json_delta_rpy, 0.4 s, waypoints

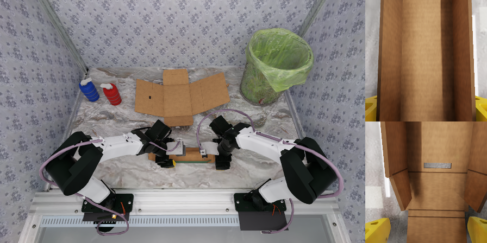R 186 -151 21, -1 17 -99, 100 -1 -1, 73. L 196 44 16, 3 -51 -86, -100 1 -4, 63. Camera -112 -1 853, 50 0 -87, 0 -100 -1

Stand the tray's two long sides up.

{"right": {"position": {"x": -1.1, "y": -0.7, "z": -0.9}, "rotation": {"roll": -0.1, "pitch": 0.2, "yaw": 0.0}, "grip": 0.80}, "left": {"position": {"x": -9.7, "y": 7.6, "z": -9.6}, "rotation": {"roll": 2.0, "pitch": 2.4, "yaw": -0.4}, "grip": 0.66}}
